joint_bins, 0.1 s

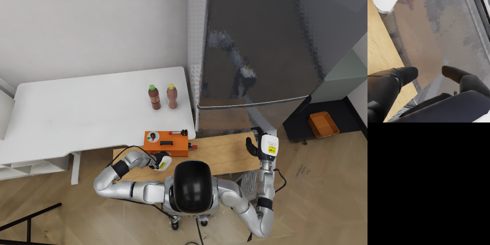R joints 48 -41 -33 -22 -13 -15 -13, 283 -313 221, 77 38 -51, 63 -35 69, 38, tips -19 97 189, -20 149 198, -18 101 111, -37 101 107, -57 105 101. L joints -16 86 -26 -42 90 -58 2, 228 192 82, 49 45 -74, -18 -78 -59, 23, tips 10 101 189, 12 140 194, 12 102 112, 31 108 109, 50 113 101. Camera -112 24 1120, 46 -1 -89, -3 -100 -1

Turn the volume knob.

128 128 128 128 128 128 128 113 128 128 128 128 128 128 128 128 128 128 128 128 128 128 128 117 120 119 129 112 121 104 0 128 128 128 128 128 128 128 128 128 128 128 128 128 128 128
